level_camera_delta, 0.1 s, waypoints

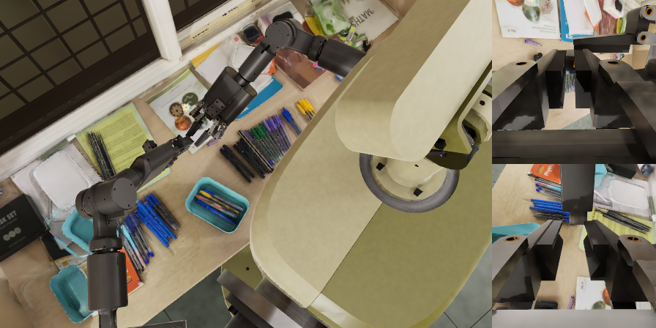R -129 1026 401, -59 69 -42, -71 -18 68, 19. L -155 1013 375, 40 69 60, 58 -70 42, 7. Base. Camera 1287, 0 95 30, 100 0 0

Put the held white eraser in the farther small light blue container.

R506492504500500499502 L495493494500499500493 B500500500
